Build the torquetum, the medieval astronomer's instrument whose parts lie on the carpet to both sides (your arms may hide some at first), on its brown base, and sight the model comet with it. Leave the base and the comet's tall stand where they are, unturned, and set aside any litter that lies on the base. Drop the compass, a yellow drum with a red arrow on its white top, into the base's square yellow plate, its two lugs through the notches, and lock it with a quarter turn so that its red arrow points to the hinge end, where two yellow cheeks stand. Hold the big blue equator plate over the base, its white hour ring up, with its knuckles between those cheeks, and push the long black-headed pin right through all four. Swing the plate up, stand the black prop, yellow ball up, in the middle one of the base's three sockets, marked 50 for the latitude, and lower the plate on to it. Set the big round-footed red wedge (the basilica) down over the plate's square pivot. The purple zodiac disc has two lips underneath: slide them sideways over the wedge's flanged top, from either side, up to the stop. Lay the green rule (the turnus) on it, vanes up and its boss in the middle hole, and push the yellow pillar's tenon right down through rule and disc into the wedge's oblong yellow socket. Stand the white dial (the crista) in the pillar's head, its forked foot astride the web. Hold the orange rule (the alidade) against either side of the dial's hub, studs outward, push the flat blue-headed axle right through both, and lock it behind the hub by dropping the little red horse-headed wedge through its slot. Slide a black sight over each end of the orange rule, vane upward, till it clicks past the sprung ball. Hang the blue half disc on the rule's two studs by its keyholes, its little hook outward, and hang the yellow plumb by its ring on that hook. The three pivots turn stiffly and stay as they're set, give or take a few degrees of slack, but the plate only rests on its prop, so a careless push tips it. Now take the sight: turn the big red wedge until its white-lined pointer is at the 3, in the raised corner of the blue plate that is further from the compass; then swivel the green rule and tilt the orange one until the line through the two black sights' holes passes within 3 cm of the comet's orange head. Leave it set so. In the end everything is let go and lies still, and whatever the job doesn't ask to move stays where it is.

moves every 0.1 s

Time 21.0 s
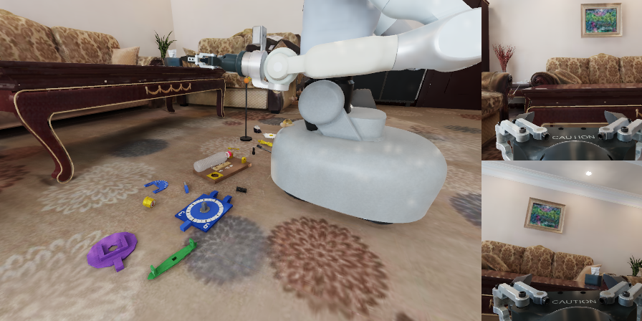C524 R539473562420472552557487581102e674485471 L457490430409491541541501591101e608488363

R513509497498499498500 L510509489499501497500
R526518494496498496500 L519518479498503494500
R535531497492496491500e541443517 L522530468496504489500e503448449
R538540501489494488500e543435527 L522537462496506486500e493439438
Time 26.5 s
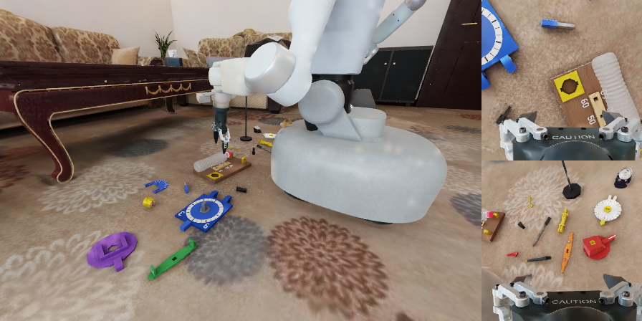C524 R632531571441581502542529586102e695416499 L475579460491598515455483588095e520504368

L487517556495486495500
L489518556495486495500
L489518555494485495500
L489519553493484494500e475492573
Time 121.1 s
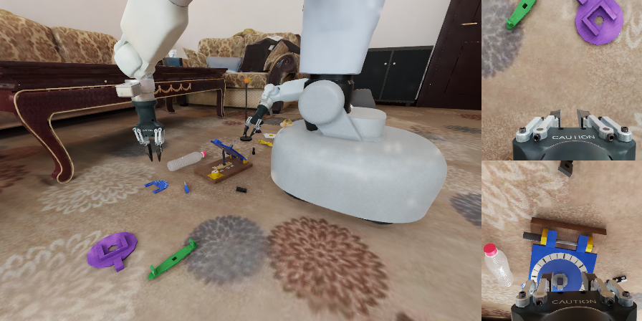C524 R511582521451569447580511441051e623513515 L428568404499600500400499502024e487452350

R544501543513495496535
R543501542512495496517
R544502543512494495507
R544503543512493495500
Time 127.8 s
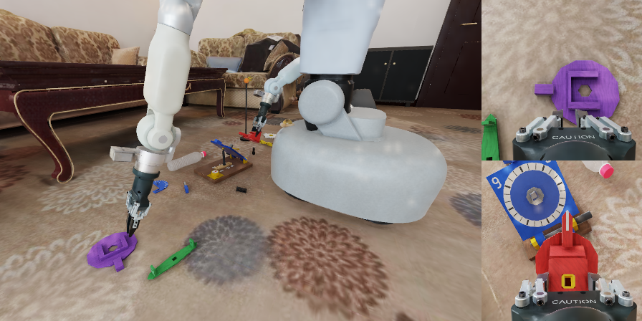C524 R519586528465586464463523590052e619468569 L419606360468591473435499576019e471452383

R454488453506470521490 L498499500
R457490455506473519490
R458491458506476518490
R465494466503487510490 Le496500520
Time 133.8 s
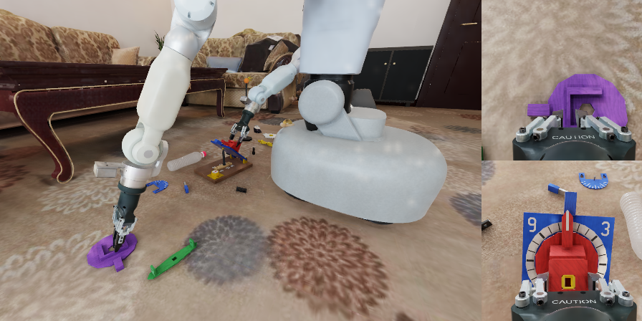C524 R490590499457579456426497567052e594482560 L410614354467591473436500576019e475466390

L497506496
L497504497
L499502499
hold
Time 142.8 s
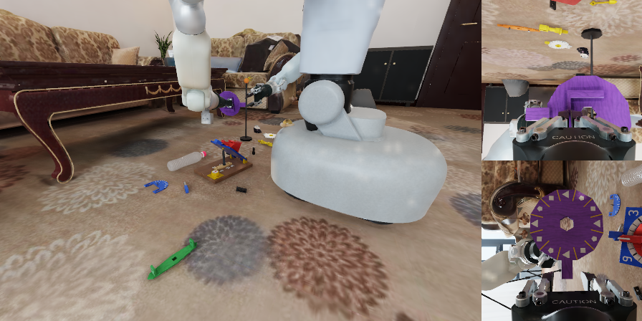C524 R506534503439522424512598518041e622461572 L491538503539522589408502540004e473453378

R493503487
R494503489e488500501
R495503491e488498502
R496502492
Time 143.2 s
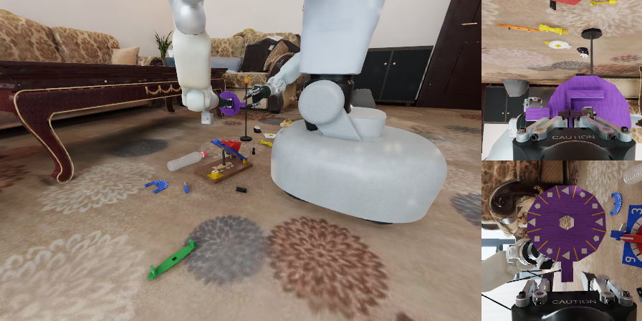C524 R504536499439521424512598518041e618461572 L491538503539522589408502540004e473453378

R496501493
R496502492
R496502492
R498501494500500501460
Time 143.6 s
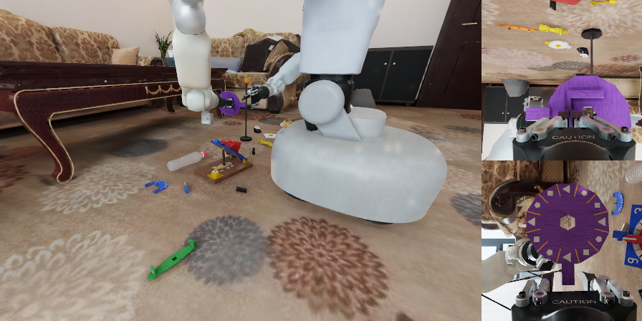C524 R502536497439521424511598518035e616462572 L491538503539522589408502540004e473453378

R499501497500500501460
R501500497499499500472e495498501
R500500498499499500483e495497501
R500500497500500500483
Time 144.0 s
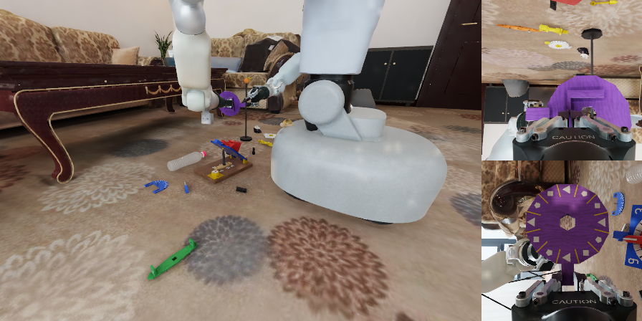C524 R502536497439521424511598518018e615462572 L491538503540522589408502540004e473453378

R500500497500500500483
R501500498
R501500498
hold
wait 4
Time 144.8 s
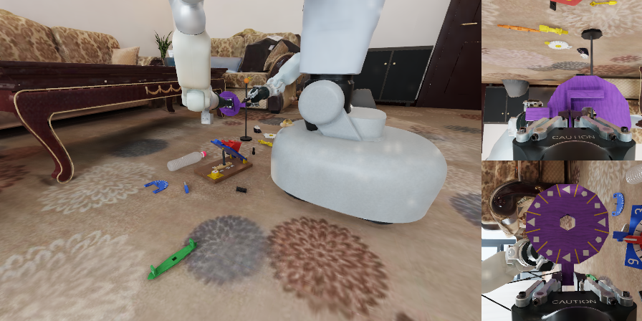C524 R502536497439521424511598518018e615462572 L491538503540522589408502540004e473453378

L500499500500500500514
L500499500500500500513
L500499500500500500510
hold
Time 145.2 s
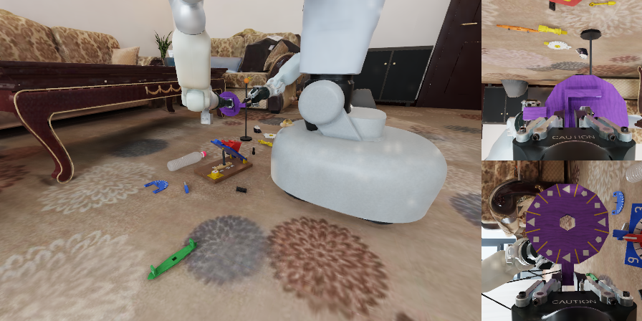C524 R502537497439521423511598518018e615462572 L491538503539522589408502539015e473453378

L502499501
L502499501
hold
L497497489
L492494478
L478499467495496501500e513496463
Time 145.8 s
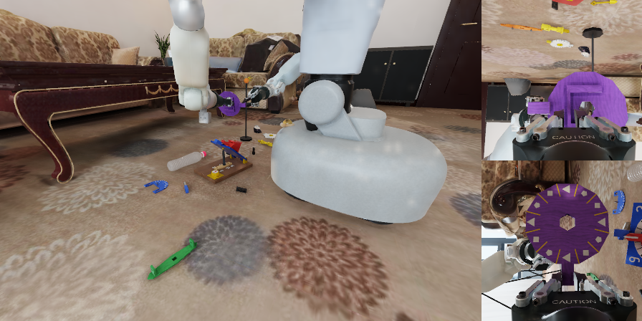C524 R502536496439520423511598518018e615462572 L489536498540523589408503540015e474451373

R499500502 L471504461490494501500e516493456
R499500502 L474522461483491502500
R500500502e495494503 L479540464476489505500
R504501498506502497490e504486505 L489542460475491506522
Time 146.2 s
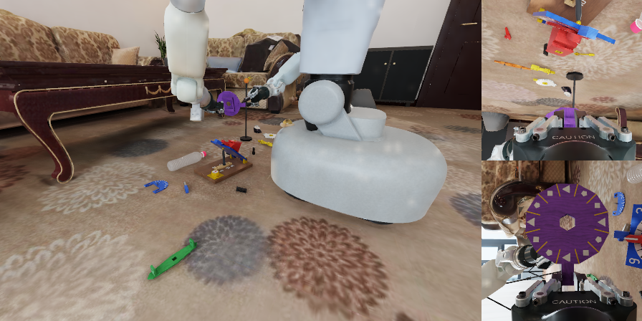C524 R502537497439523424512597520018e615461573 L479547482526549583404506526019e479446360

R508501493511503494490 L496538455477493507522
R516513483517506490490 L499538451479494507515e513492478
R522530476524508487490 L501538451479496508500e512496481
R529539467524507486490 L499538451480497508500
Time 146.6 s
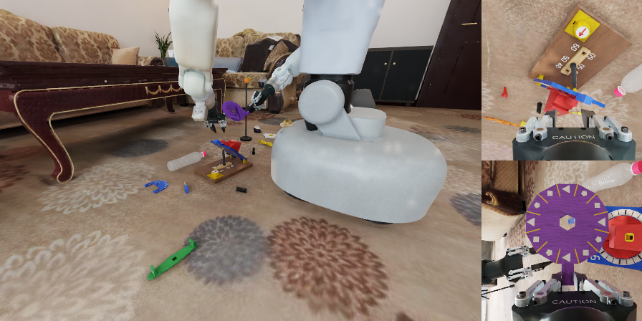C524 R506546494437550440528586543018e620456574 L477561465514573567402502518037e482442353

R528543466523507487490 L500535451481498508500
R527548467522507486490e474537487 L499536446480500509500
R525549468521506486490e464548479 L500533447481502509500
R519550474521506486490 L498530446482502509500
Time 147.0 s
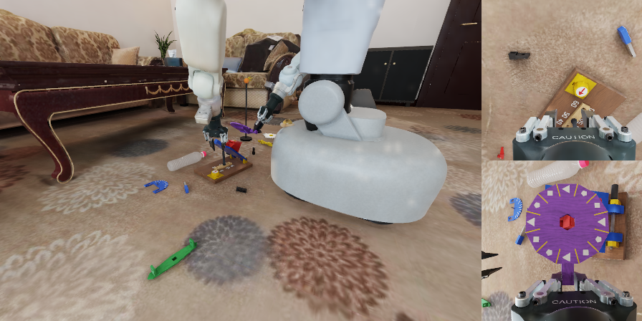C524 R517569483447581476552554566018e607471568 L477577442501591541402493520037e483441351

R516552477521506485490 L498529443483503508500
R507545487517505489490 L498528442483505508500e504505495
R500536495512503493490e473528471 L498527440482505507500e503506497
R499521504506501496490e491514485 L499525440483506506500
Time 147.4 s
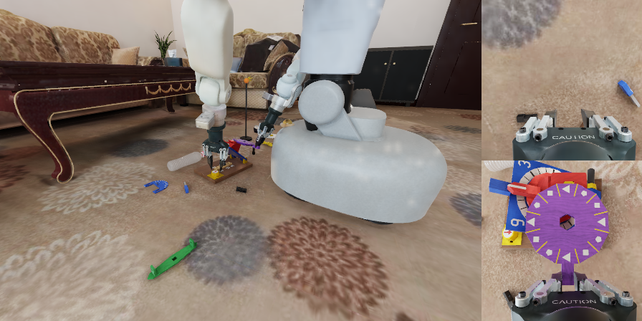C524 R519584479458591497562531572018e591486556 L476586422494598521405488528037e484442350

R500507501 L496524440483507507500
R500501503 L495525438482507507500
R501501502 L495524439482508506500
R501501502 L494524438482509506500
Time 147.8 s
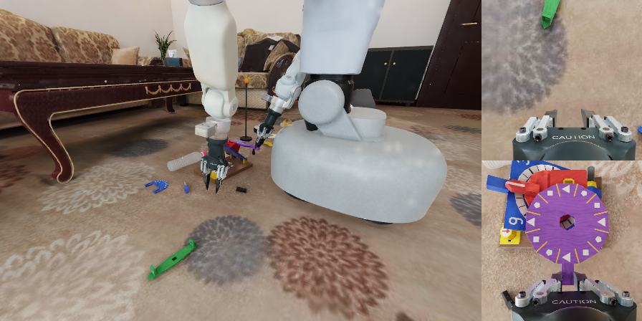C524 R519586478459591497563530572018e591487555 L473596397484599495411487544037e482445354

R501501502 L494524437481509506500e485508526
R501501502 L495519435480511506500e483509532
R501501501 L492512435478513507500
L488502444480512507500
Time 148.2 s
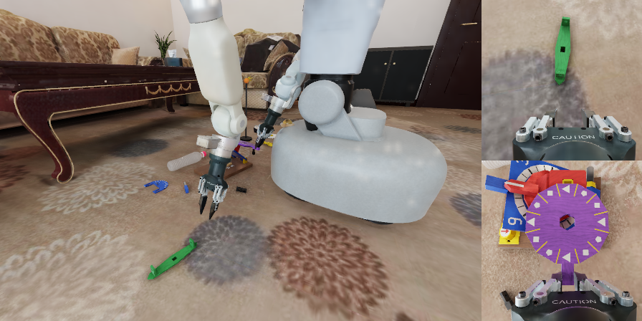C524 R519586479459591497563530572018e590487555 L471603373472592472421495561037e476449366

L487496456482511505500
L488495475490506503500e482498549
L488496492497504502500
L496499493
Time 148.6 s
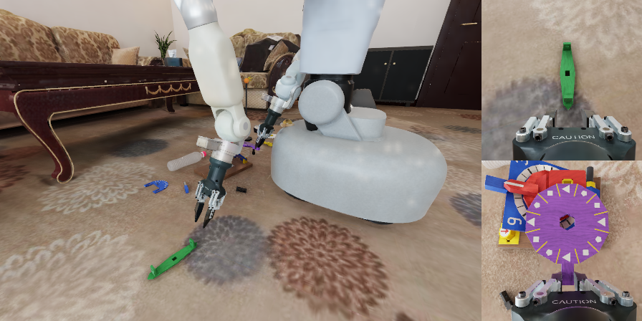C524 R519586479459591498563530572018e590487555 L469602365467587464426500567037e471449379

L498500496
L498500496
L498500496
L499500496
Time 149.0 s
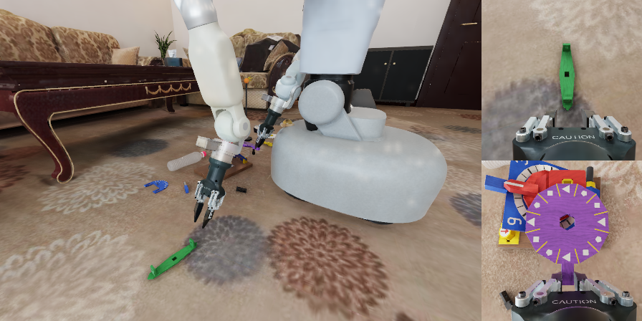C524 R519586479459591498563530572018e590487555 L468602365466587464426499567037e471450379

L499500497
L500500498
hold
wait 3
R498501502
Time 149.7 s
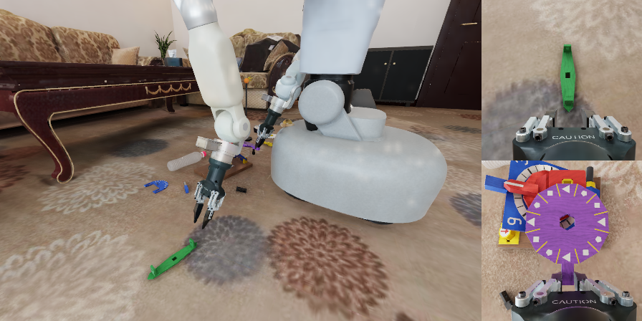C524 R519586479459591498563530572018e590487555 L468602364466587464426499567037e471450379

R496501505
R496500505
R495500505
R495500505
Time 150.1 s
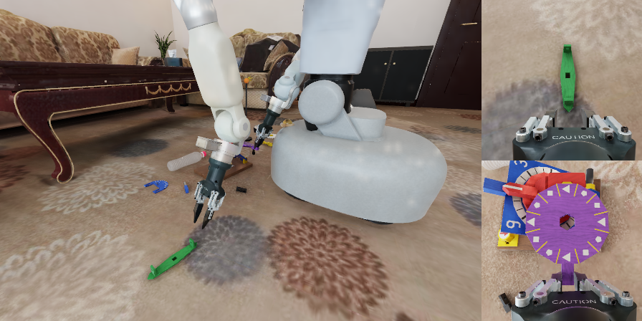C524 R518586480460591497563530572018e590486555 L468602364466587464426499567037e471450379

R496500504
R498500503
hold
hold
R498500502
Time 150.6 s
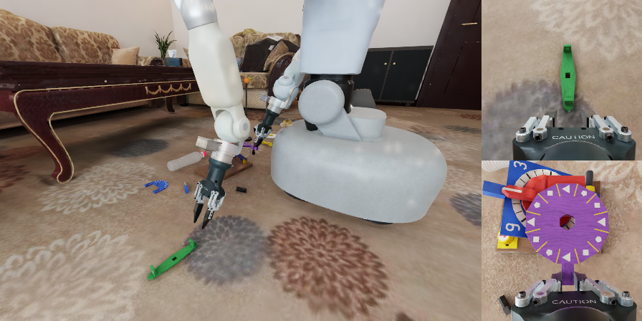C524 R517586481459591498563530572018e590486556 L468602364466587463426499567037e471450379

R497500502
R497501503
R496501503
R496501503500501501490
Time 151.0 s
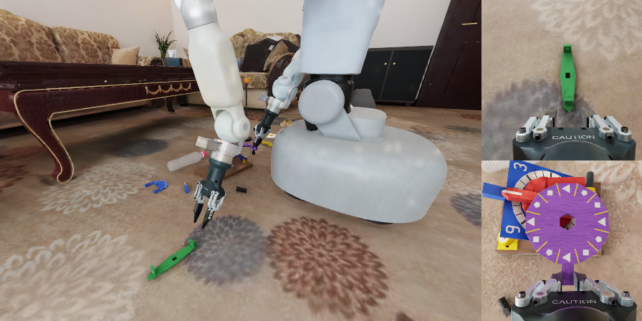C524 R516587481459591497563530572018e590486556 L468602364466587463426499567037e471450379

R495501504
R496500504
R495500505
R495500505
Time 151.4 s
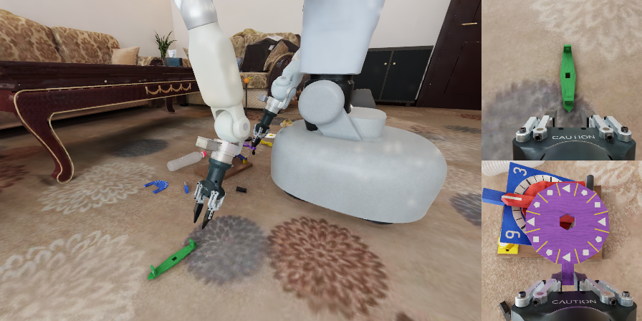C524 R514587483459591497563531571018e590485556 L468602364466587463426499567037e471450379

R494500506
R494500506
R494500506
R500500500500500500490
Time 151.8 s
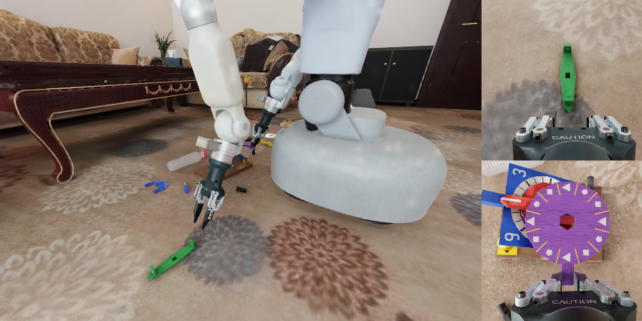C524 R514587484459591497563530572018e590485556 L468602364466587463426499567037e471450379

hold
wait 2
R499499503499498499490
R499499505498496498490
R496499507
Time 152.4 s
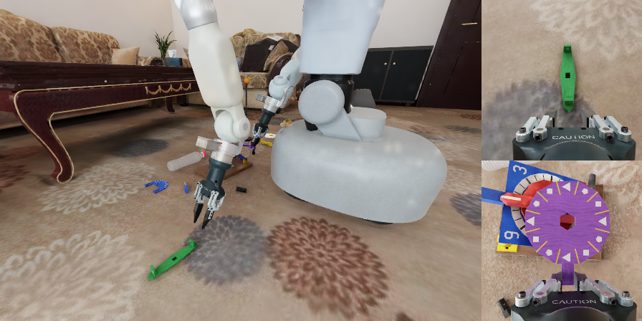C524 R514587484461592494561531573018e590484557 L468602364466587463426499567037e471450379

R500500500
R500500500
hold
hold
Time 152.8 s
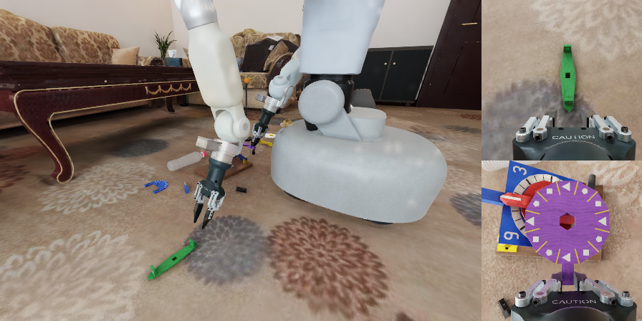C524 R514587484461592494561531573018e590483558 L468602364466587463426499567037e471450379

hold
R499499501498500498490
R497497503496500496490
R494498505497500498490
R500500500
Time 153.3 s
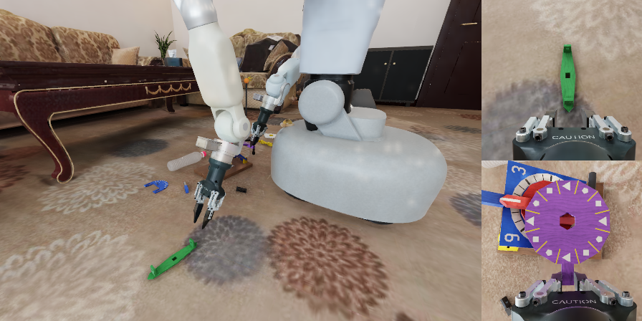C524 R513586485464593490562531572018e590482559 L468602364466587463426499567037e471450379

R500500500
hold
hold
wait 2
R500500500500500500514
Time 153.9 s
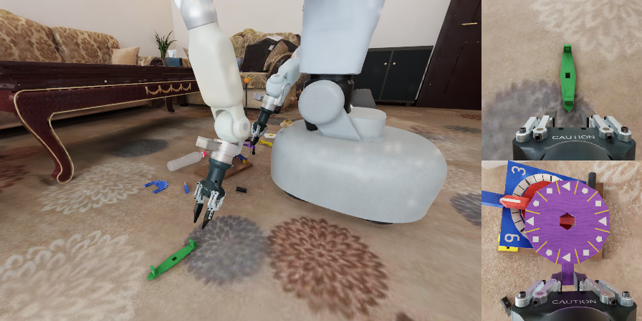C524 R514586485464593490562531572018e591482559 L468602364466587463426499567037e471450379

R500500500500500500505
hold
hold
hold
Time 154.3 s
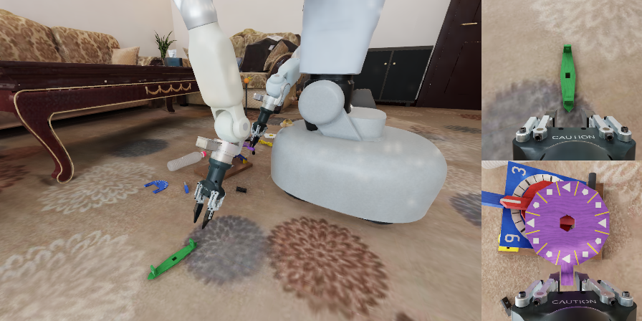C524 R513586485464593490562531572023e591482559 L468602364466587463426499567037e471450379

hold
R498501502
R496501504
R495501505
R495501505
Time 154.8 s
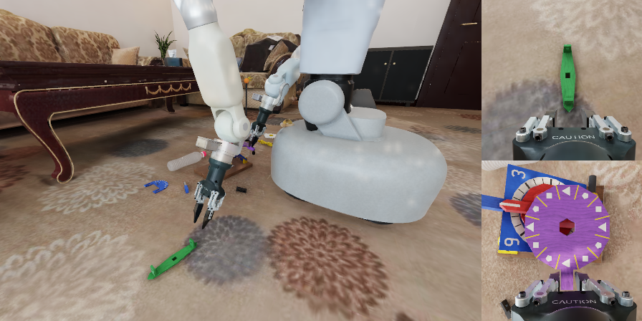C524 R512586486464593490562532572023e590482559 L468602364466587463426499567037e471450379

R495501506500500499500
R495500505
R493499506
R500500500500500500500
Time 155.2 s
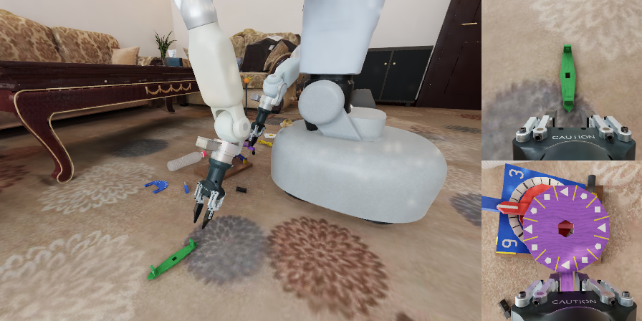C524 R512587486466593489562531572023e590481559 L468602364466587463426499567037e471450379

hold
hold
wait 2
R497501503501500501500
R495501504503500502500
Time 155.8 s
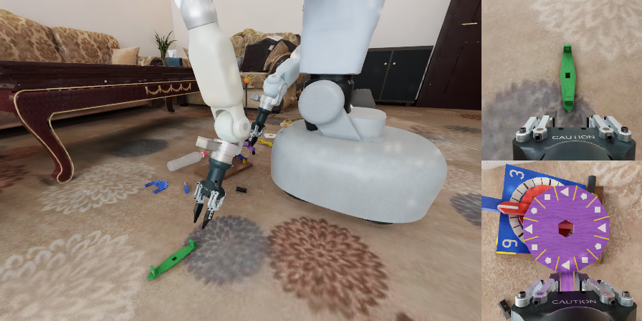C524 R512587487465593490561531573023e590481559 L468602364466587463426499567037e471450379

R495501504503500502500
R493500506
R491500508
R490499509
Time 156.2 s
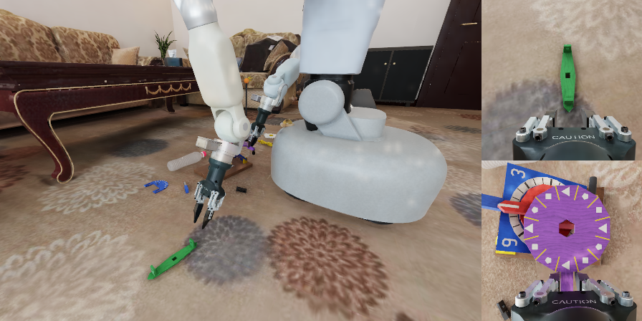C524 R512587486465593491561530574023e589482559 L468602364466587463426499567037e471450379

R500500500500500500500
hold
hold
hold
hold
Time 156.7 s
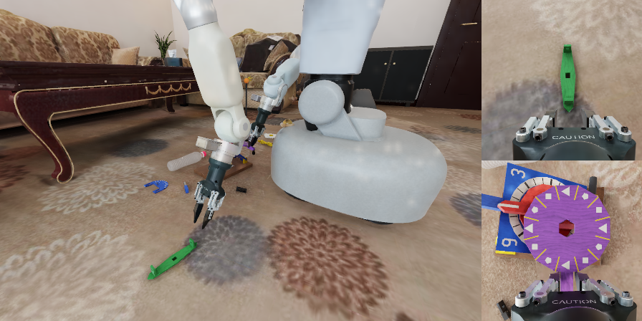C524 R512587486465593491561530574023e589482559 L468602364466587463426499567037e471450379

R499500501500500500477
R499500501500500500477
R499500501500500500483
R499500501500500500483
R499500501500500500483
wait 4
R500499501499500498490
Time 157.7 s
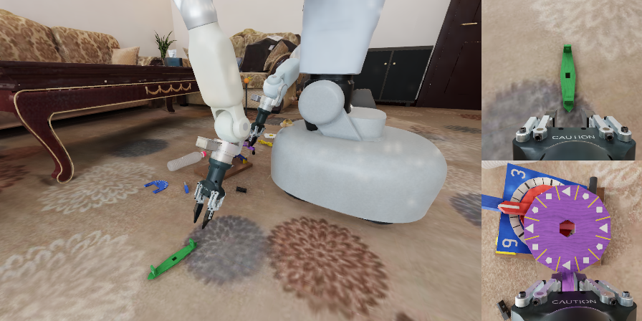C524 R511587486465593490561530574018e589482559 L468602364466587463426499567037e471450379

R500498501497499497490
R499498503498499497490
R499499503498500497490
hold
